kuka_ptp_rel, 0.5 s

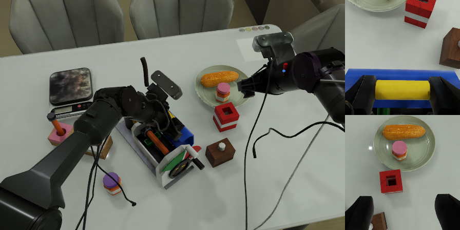R joints -1 91 -83 1 51 0, 417 -269 242, 57 3 -82, 6 -100 0, 60. L joints -35 120 -103 -25 46 41, 422 -56 145, 29 -53 -80, -88 -48 0, 48. Camera 13 7 743, 57 -9 -82, -16 -99 0

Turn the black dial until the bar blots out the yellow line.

R: GRIP(60.7)
L: PTP_REL {A1 5.77, A2 -8.65, A3 26.72, A4 -15.75, A5 -12.05, A6 23.21}
L: GRIP(36.0)
